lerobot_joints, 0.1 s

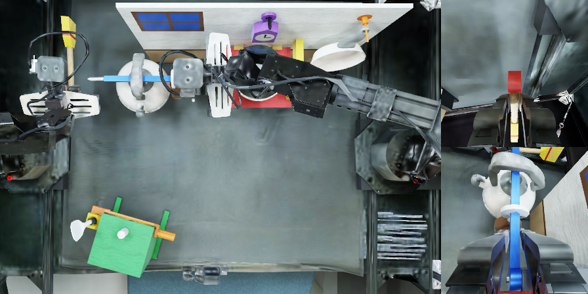R joints -20 10 6 13 31 -33, 157 53 197, 12 67 -73, 98 3 19, 13. L joints 11 -23 63 44 61 -103, 157 340 94, 59 14 -79, -3 99 16, 11. Camera 1 2 868, 2 -2 -100, 1 -100 2
{"right_j1.pos": -20.4, "right_j2.pos": 10.4, "right_j3.pos": 6.1, "right_j4.pos": 12.9, "right_j5.pos": 31.2, "right_j6.pos": -33.1, "right_grip.pos": 20, "left_j1.pos": 11.4, "left_j2.pos": -23.1, "left_j3.pos": 62.9, "left_j4.pos": 43.8, "left_j5.pos": 60.7, "left_j6.pos": -103.3, "left_grip.pos": 18}

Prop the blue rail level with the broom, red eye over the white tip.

{"right_j1.pos": -20.4, "right_j2.pos": 10.4, "right_j3.pos": 6.1, "right_j4.pos": 12.9, "right_j5.pos": 31.2, "right_j6.pos": -33.1, "right_grip.pos": 0, "left_j1.pos": 7.2, "left_j2.pos": -24.4, "left_j3.pos": 59.5, "left_j4.pos": 43.2, "left_j5.pos": 67.8, "left_j6.pos": -92.9, "left_grip.pos": 0}
